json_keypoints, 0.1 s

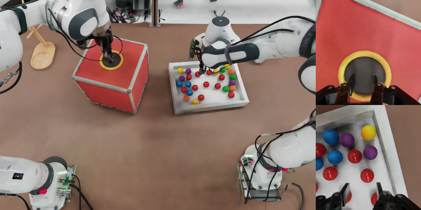R 511 -296 110, 0 0 -100, 97 -25 0, 51. L 483 181 306, -1 1 -100, 100 5 -1, 34. Camera -73 23 1027, 38 -5 -92, -9 -100 2
{"right": {"points": [510.9, -296.1, 230.4, 476.9, -287.2, 110.3, 545.2, -305.1, 110.4]}, "left": {"points": [484.4, 179.7, 425.8, 509.9, 181.9, 305.5, 456.3, 179.4, 306.0]}}

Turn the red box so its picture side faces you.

{"right": {"points": [511.0, -296.3, 230.7, 477.4, -287.5, 110.7, 544.9, -305.2, 110.8]}, "left": {"points": [482.2, 178.2, 398.9, 509.5, 179.8, 278.9, 455.4, 177.2, 278.8]}}
